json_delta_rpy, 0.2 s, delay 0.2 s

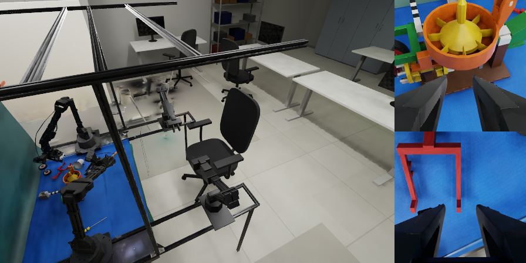R 200 -323 66, -5 -7 -100, 82 -57 1, 28. L -34 27 203, 83 -30 -46, -33 -94 1, 23. Camera -346 1033 1182, -32 -70 -63, -91 42 0

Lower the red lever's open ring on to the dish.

{"right": {"position": {"x": -2.5, "y": -1.7, "z": -10.6}, "rotation": {"roll": -0.1, "pitch": 0.2, "yaw": 0.0}, "grip": 0.53}, "left": {"grip": 0.33}}
